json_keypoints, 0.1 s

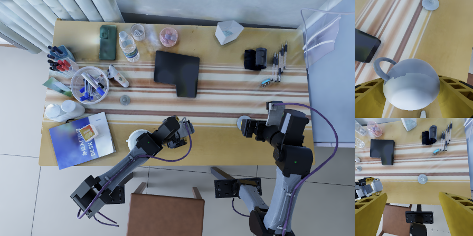R 274 -333 298, 45 9 -89, -7 -99 -14, 93. L 275 -62 85, 22 -54 -81, -95 -31 -5, 73. Camera 225 -36 1173, 9 -1 -100, -5 -100 1
{"right": {"points": [219.9, -343.7, 404.7, 278.3, -276.7, 306.2, 270.5, -388.4, 290.6]}, "left": {"points": [248.0, 3.3, 182.6, 230.4, -76.5, 83.1, 318.8, -47.2, 87.6]}}

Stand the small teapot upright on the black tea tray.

{"right": {"points": [248.4, -319.9, 388.2, 307.6, -230.7, 309.8, 282.6, -329.2, 260.4]}, "left": {"points": [257.9, 13.4, 206.8, 268.7, -71.9, 119.1, 318.2, -64.0, 133.0]}}
